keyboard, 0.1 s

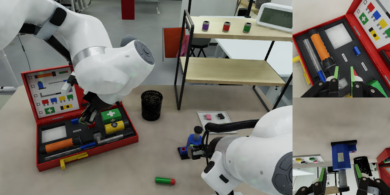R 186 503 406, -14 71 69, -98 -1 -19, 62. L -190 477 497, -58 80 18, 11 -15 98, 20. Camera 582, 2 61 79, 100 -3 0

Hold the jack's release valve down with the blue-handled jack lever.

R> x1 L> d1 f2 s3 q1 x1
